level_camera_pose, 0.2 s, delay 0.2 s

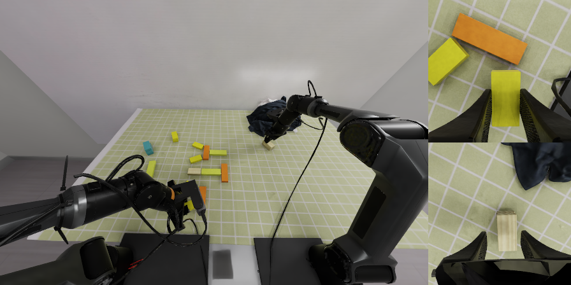R 298 444 444, -9 98 15, 90 2 44, 45. L -97 458 122, 22 97 10, 39 0 -92, 28. Camera 504, 1 73 68, 100 -1 0
R574611361491598515590502544045 L476615281522597510539500408028

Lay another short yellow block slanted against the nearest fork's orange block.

R576611361492598516590501544046 L475615280522597510541500409000
